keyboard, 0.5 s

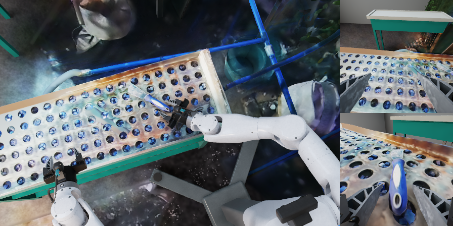R -28 1450 346, -76 45 47, 53 3 84, 51. L -370 1200 114, -31 57 76, 92 0 38, 83. Camera 1465, 0 98 21, 100 0 0

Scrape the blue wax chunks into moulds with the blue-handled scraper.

R> d15 r30 s9 z5
